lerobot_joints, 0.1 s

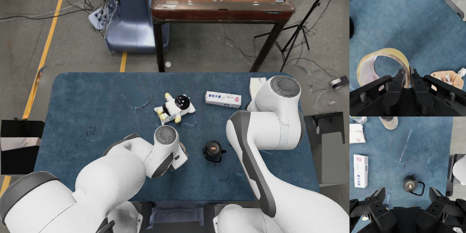R joints 1 -42 0 -154 -1 113 46, 329 -250 322, 1 -1 -100, -100 -1 -1, 85. L joints -19 -10 -21 -168 -9 158 62, 266 47 95, 0 0 -100, -66 75 0, 7. Camera 51 4 1112, 38 2 -93, 3 -100 -1
{"right_j1.pos": 1.1, "right_j2.pos": -41.6, "right_j3.pos": -0.5, "right_j4.pos": -153.8, "right_j5.pos": -1.0, "right_j6.pos": 112.7, "right_j7.pos": 45.6, "right_grip.pos": 100, "left_j1.pos": -18.7, "left_j2.pos": -9.5, "left_j3.pos": -21.3, "left_j4.pos": -167.7, "left_j5.pos": -8.9, "left_j6.pos": 158.2, "left_j7.pos": 62.1, "left_grip.pos": 8}

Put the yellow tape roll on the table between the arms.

{"right_j1.pos": 1.1, "right_j2.pos": -41.6, "right_j3.pos": -0.5, "right_j4.pos": -153.8, "right_j5.pos": -1.0, "right_j6.pos": 112.7, "right_j7.pos": 45.6, "right_grip.pos": 100, "left_j1.pos": -17.3, "left_j2.pos": -1.8, "left_j3.pos": -23.7, "left_j4.pos": -168.9, "left_j5.pos": -2.9, "left_j6.pos": 167.4, "left_j7.pos": 55.3, "left_grip.pos": 0}
